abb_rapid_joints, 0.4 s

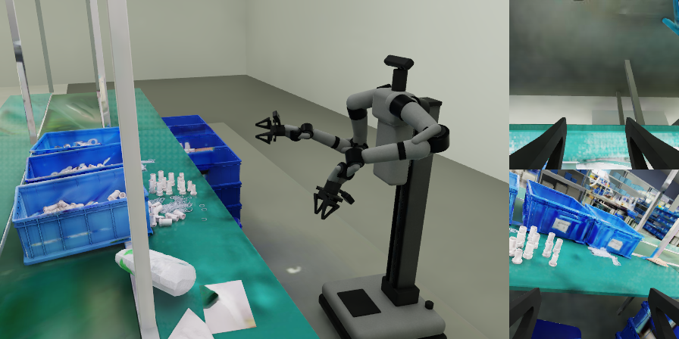R joints 20 21 20 -136 -3 26 -3, 561 -367 251, 97 -25 -1, -22 -88 42, 90. L joints -17 76 -25 -119 -73 -41 -44, 488 301 97, 40 5 -91, -13 99 0, 48. Torso joints 646. Base. Camera 1096 1722 833, -23 -91 -34, -97 24 0
T_ROB_R: MoveAbsJ [19.6,21.3,19.9,-135.6,-3.4,25.8,-2.6], vmax, fine, tool0;
T_ROB_R: g_MoveTo 89.6;
T_ROB_L: MoveAbsJ [-17.4,75.8,-24.8,-119.4,-73.5,-41.1,-43.6], vmax, fine, tool0;
T_ROB_L: g_MoveTo 48.3;
Set_torso [646.3];
Set_base [0.0,0.0,0.0];

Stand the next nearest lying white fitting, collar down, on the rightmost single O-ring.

T_ROB_R: g_MoveTo 89.3;
T_ROB_L: g_MoveTo 48.5;
Set_base [16.8,9.9,-1.6];
